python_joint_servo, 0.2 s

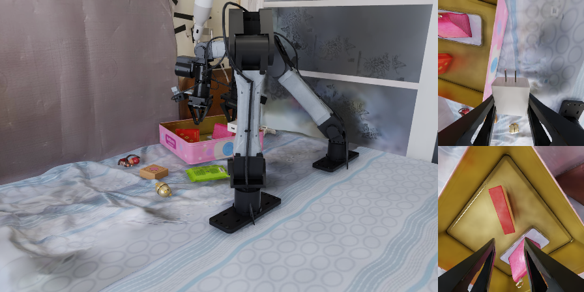R joints 22 135 130 -79 -4 -7, 442 -35 105, 7 11 -99, 49 -87 -6, 46. L joints -46 88 73 -67 -2 45, 210 21 144, 13 -8 -99, -99 0 -13, 49. Camera -494 851 455, 65 -69 -33, -73 -69 0
right.servo_j([0.388, 2.356, 2.269, -1.375, -0.071, -0.119])
right.gripper.move(0.046)
left.servo_j([-0.804, 1.529, 1.282, -1.177, -0.040, 0.777])
left.gripper.move(0.049)

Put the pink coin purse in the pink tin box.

right.servo_j([0.369, 2.249, 2.180, -1.400, -0.050, 0.016])
right.gripper.move(0.057)
left.servo_j([-0.900, 1.623, 1.268, -1.097, -0.037, 0.793])
left.gripper.move(0.004)
